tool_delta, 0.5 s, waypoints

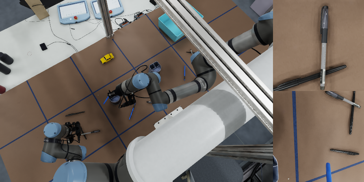R -163 1061 311, -63 78 -1, -69 -56 -46, 7. L -426 1215 86, 0 100 -1, 21 -1 -98, 32. Camera 1361, 0 95 30, 100 0 0

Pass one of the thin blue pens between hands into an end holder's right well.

R432444544568513485494 L500500500500500500499
